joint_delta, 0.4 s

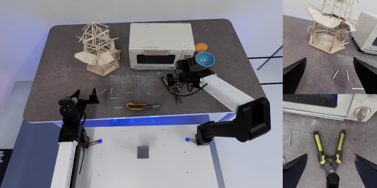R joints 20 71 46 -29 3 11, 308 -206 108, 53 14 -84, 14 -99 -7, 88. L joints 0 2 0 -10 8 -12, 236 283 126, 97 -12 -20, -7 -97 23, 88. Camera -176 5 847, 47 -1 -88, -3 -100 -1

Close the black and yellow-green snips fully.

R501699670324490463500
